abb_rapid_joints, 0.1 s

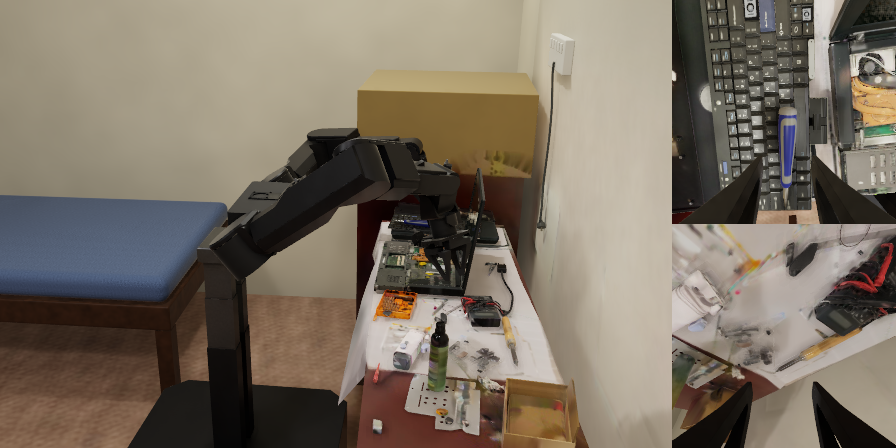R joints -129 17 126 -83 -51 76 31, 589 -149 148, 27 -23 -94, 69 72 2, 46. L joints 123 -77 -114 101 95 14 -82, 523 441 130, 28 -1 -96, -15 -99 -4, 37. Torso joints 200. Base. Camera 503 -1644 807, -12 93 -34, 99 12 0
T_ROB_R: MoveAbsJ [-128.5,17.2,125.6,-82.6,-50.6,75.7,30.7], vmax, fine, tool0;
T_ROB_R: g_MoveTo 45.6;
T_ROB_L: MoveAbsJ [123.5,-76.7,-113.9,100.7,94.9,13.7,-81.7], vmax, fine, tool0;
T_ROB_L: g_MoveTo 37.4;
Set_torso [199.9];
Set_base [0.0,0.0,0.0];

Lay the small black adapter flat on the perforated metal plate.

T_ROB_R: MoveAbsJ [-129.8,14.5,129.2,-81.9,-61.5,73.5,37.4], vmax, fine, tool0;
T_ROB_R: g_MoveTo 47.1;
T_ROB_L: g_MoveTo 37.6;
